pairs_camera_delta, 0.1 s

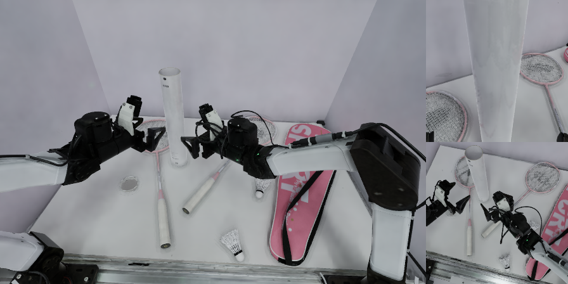R -55 -28 687, -74 -34 58, -66 46 -59, 92. L -192 -50 673, 50 -42 76, 86 35 -37, 90. Camera 670, 2 -75 -66

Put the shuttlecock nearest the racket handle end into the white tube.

R: position x=+33 y=+76 z=-14 rotation rx=-14.8 ry=+11.1 rz=-6.4 grip=+1 | L: position x=+19 y=-18 z=+26 rotation rx=+6.8 ry=+2.9 rz=-3.0 grip=+1
